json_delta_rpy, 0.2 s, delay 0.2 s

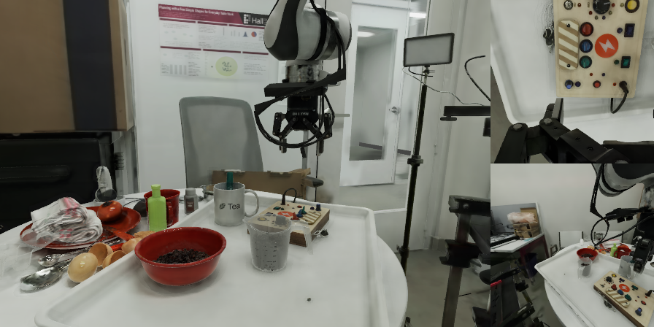R 518 -276 187, 0 0 -100, 100 -9 0, 84. Camera 341 487 307, 39 -90 -18, -92 -40 1

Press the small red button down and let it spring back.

{"done": true}
